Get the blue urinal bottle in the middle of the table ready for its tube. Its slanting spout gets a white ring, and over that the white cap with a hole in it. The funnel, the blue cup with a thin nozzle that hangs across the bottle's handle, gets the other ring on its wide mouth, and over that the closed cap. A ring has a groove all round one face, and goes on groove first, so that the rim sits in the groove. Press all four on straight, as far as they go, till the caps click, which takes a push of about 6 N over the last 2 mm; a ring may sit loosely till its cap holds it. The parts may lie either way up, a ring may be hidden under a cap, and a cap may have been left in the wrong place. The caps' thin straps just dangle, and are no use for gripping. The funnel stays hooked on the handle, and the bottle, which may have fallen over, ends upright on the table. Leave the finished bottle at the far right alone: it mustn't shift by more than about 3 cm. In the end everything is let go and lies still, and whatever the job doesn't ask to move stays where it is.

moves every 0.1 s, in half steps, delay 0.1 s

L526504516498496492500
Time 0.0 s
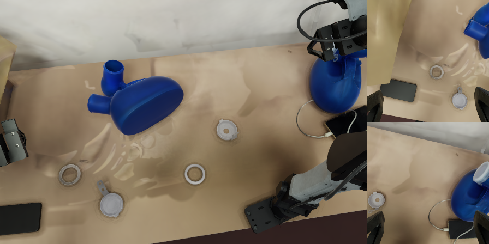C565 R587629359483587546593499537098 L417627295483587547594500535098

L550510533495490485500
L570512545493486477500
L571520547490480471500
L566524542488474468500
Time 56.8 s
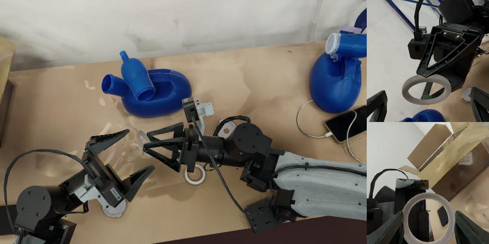C565 R486637301401490510500571570056 L483636296583483553551561440090

L507508519495494503500
L510508520495494503500
L510510520494494501500
L509512518494494501500
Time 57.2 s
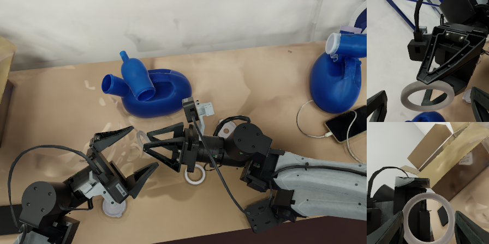C565 R486637301401490510500571570056 L486636297583483553551561440090

L504514516495494503500
L499510512496494502500
L496510509
L497510508
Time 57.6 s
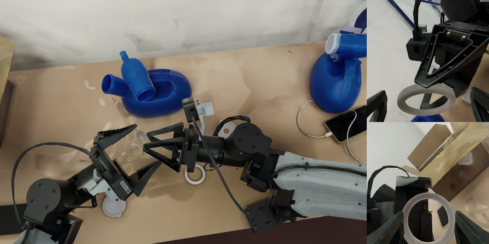C565 R486637301401490510500571570056 L487636298583484554551561440090

L497510508
L497510508
L498510505
L498508505
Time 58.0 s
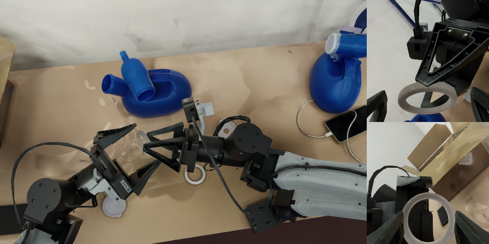C565 R486637301401490510500571570056 L486637299582484555552561440090

L499504503
hold
hold
hold
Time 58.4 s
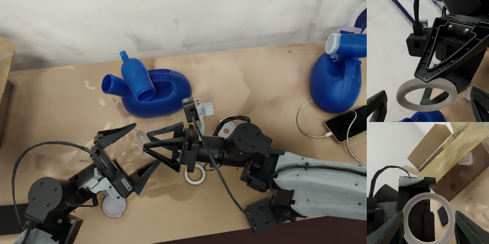C565 R486637301401490510500571570056 L486637299582485556552560440090

hold
L499500498500502500460
L499500498500502500460
L499500498500502500460
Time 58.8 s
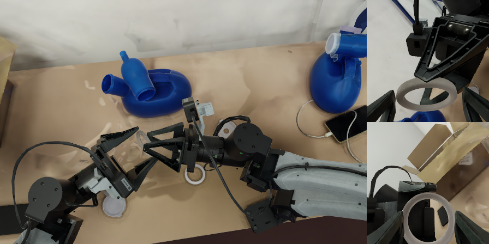C565 R486637301401490510500571570056 L486637299581485556552560440064

L501500497500502500460
L501500497500502500460
L501500497500502500460
hold
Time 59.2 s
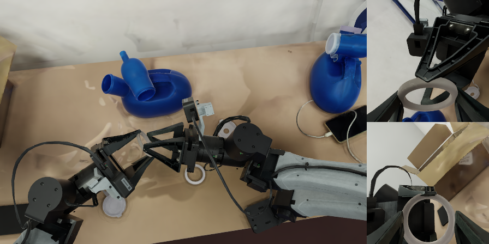C565 R486637301401490510500571570056 L486637300581485556552560440056

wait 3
R500500500500500500528
R500500500500500500528
R500500500500500500525
hold
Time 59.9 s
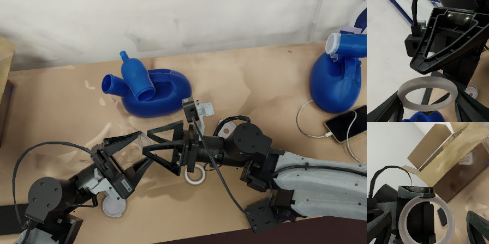C565 R486637301401490510500571570082 L487637299583486555551561439056

L497498504
L497498504
L497498504
L497498504
L497498504
R529504499 L481506498497490495490
R555508499502498499500 L464514491494484492490
R557522523512490487500 L470522502490474485490
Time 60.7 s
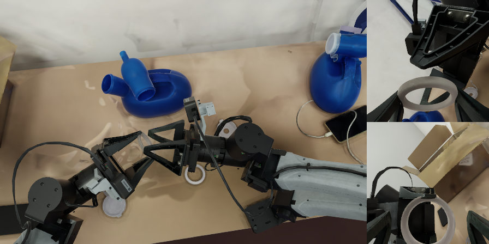C565 R488636301401489510499571571083 L486638299582486556552560439056

R538540544519482475500 L480518517487464480490
R511550557524474463500 L490512534486456476490
R495550552524464459500 L494518541485452474490
R491532545530458462495 L488522547482448473490
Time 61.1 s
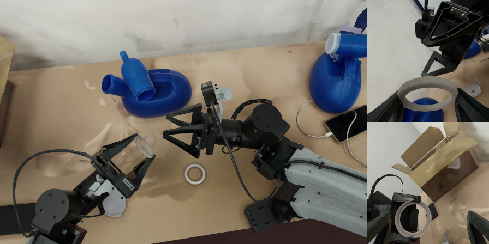C565 R495639312400497509505563577083 L485642300571485568565551444056

R495526543531458464495 L484522548482446473490
R499528541533460463495 L482514548483444471490
R500536545530460462500 L480504548486444469490
R504544547527462461500 L480502548488444468490
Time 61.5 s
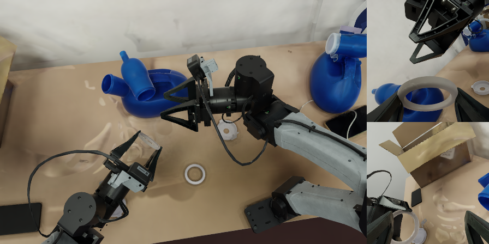C565 R493639325401514496503548588078 L487648306552488584581539455056

R507550548525464460500 L479504547488444468490
R512554546525466460500 L482508543486446469490
R513556543522466460500 L481512541485446470490
R516560541522466460494 L482516540483446471490
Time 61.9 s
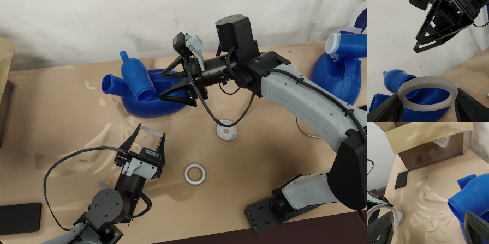C565 R492642338406533487497530595077 L487650313528489595594525475056

R518564545521468458494 L484528539482446473490
R521572545521470458495 L486536539478448475490
R522576547520470456500 L487544536477450476490
R524582546520472456500 L487542531477452478490
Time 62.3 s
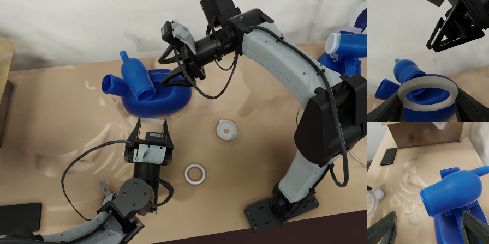C565 R491647350416551482488514598071 L487651320502494600600510499056

R524586546518474457500 L490546530477452480490
R524572526511480465500 L489544519480464488490
R523572524509482469500 L492544515479468490490
R523568522508484471500 L490544512480470492490
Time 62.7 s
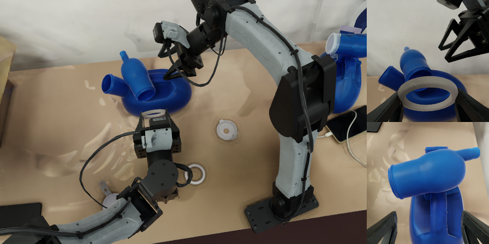C565 R492656360427566482478502598070 L487653326481503598598498519056

R516566528506486472500 L497540513482474491490
R515564521503488476495 L498538510484478495490
R516548505497492481500 L497544511483474493490
R514534493491496487500 L497544513483472493490
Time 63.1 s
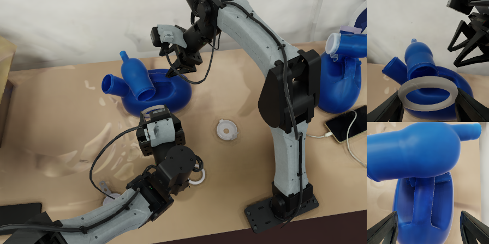C565 R492663366435574485472495596067 L486655329470510595595493531056

R512522487488498490500 L498544514482472491490
R510520488489498492500 L493542504483480497490
R509522487487500493500 L488542499482480500490
R509524487487500493500 L486542498483480502490
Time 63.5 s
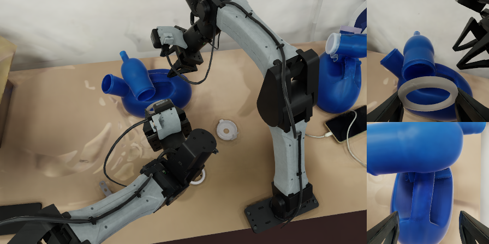C565 R493664366436576485470494595066 L488657332461517590590487541056

R506520490487500493500 L489538505485478501490
R504514491491500496500 L488538504485478501490
R504506495495500498500 L487538500485480501490
R503498496 L481534494487484505490
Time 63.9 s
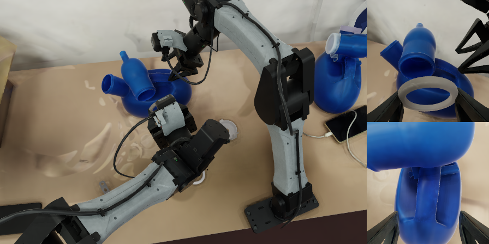C565 R494667365439577481470500595066 L490660334455524586586484549056

R502496499 L478528491488488508490
R500496500 L478524491492492511490
R500496500 L481518494494494510490
R500496500 L485514497496494509490
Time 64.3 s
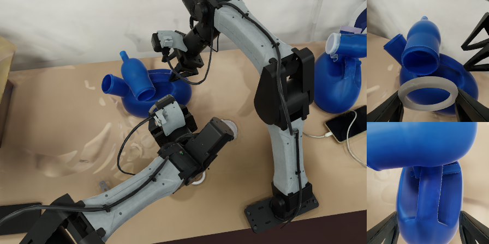C565 R494667365439577480470500595066 L489662334452527584584485553056

R500496500 L485514497497494511490
L488512499496496509490
L493506499499498507490
R499496498 L496500500
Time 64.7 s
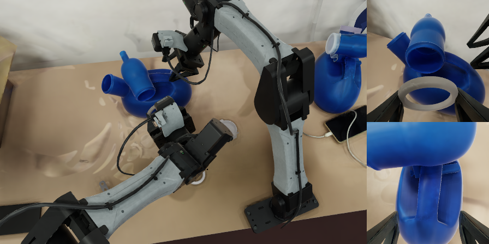C565 R494667365439577480470500595066 L488664333450527582583488555056

R499496498
hold
hold
R497496499
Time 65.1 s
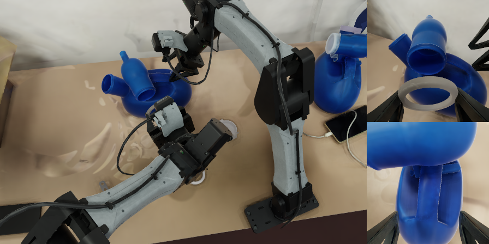C565 R494667365439577480470501595066 L487663333449526582583488555056

R497496499
R498496501
R498496501
R492512497500508500500
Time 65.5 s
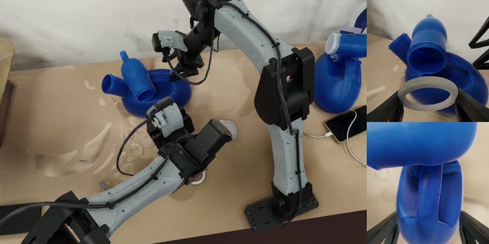C565 R494667365439577480470501595066 L487664333449526582583489555056

R487526496500514500500
R485528497500516500500
R480522506505516502500
R476514510507512501500
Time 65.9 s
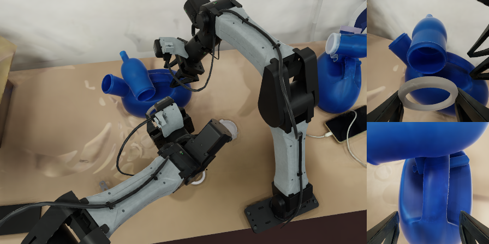C565 R495672363439577481475504597066 L487664333449526582583489555056

R477512507507510501500
R479510508506508499500
R485514505504508498500
R488512506504506498500
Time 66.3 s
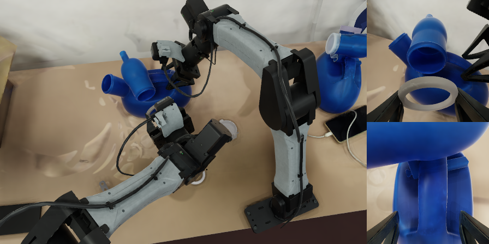C565 R492675363437576484478502598066 L487664333449526582583489555056

R491512505505506497500
R490508503505504497500
R490506503504504495500
R490500503505502497500
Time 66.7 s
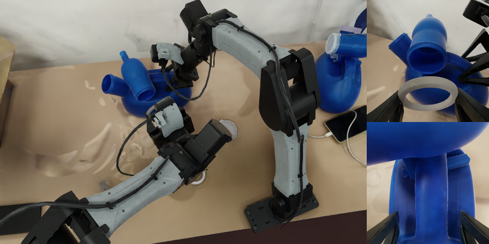C565 R492677363436576485479502598066 L487664333449526582583489555056

R495500503
R496500502
R496500502
R496500502503502496460
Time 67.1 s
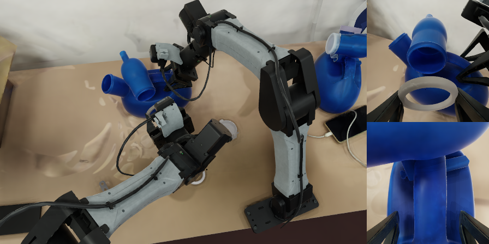C565 R491677363436576486479501598066 L487664333449526582583489555056

R496498500503502496460
R498498501501502497460
R499502503501502497466
R501504502501500497467
